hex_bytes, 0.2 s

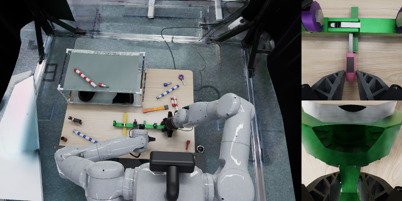R 60 1279 360, -48 88 3, -7 0 -100, 22. L -49 1276 293, 2 96 27, 100 -1 -5, 14. Camera 1304, 0 92 38, 100 0 0

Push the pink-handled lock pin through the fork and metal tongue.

8017FC800800800800E278118037FE800800800FFF
